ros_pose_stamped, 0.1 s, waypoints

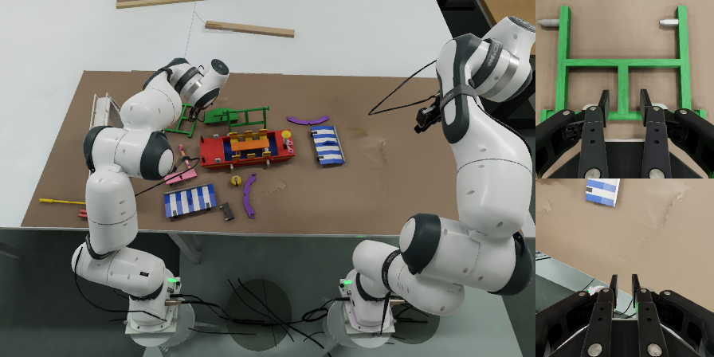R 389 -478 349, -6 20 -98, 37 -90 -21, 19. L 673 304 29, 7 47 -88, 99 -16 0, 36. Camera -189 -7 1126, 46 -1 -89, 0 -100 2
right_pose: {position: {x: 0.3887, y: -0.4776, z: 0.3491}, orientation: {x: -0.976, y: -0.192, z: 0.012, w: 0.104}}
right_gripper: {position: 0.0193}
left_pose: {position: {x: 0.6726, y: 0.3043, z: 0.0289}, orientation: {x: -0.738, y: -0.627, z: -0.188, w: 0.162}}
left_gripper: {position: 0.0359}

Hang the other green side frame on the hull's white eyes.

right_pose: {position: {x: 0.3877, y: -0.4773, z: 0.3500}, orientation: {x: -0.976, y: -0.192, z: 0.013, w: 0.103}}
right_gripper: {position: 0.0190}
left_pose: {position: {x: 0.6722, y: 0.3110, z: 0.0191}, orientation: {x: -0.741, y: -0.623, z: -0.192, w: 0.162}}
left_gripper: {position: 0.0356}
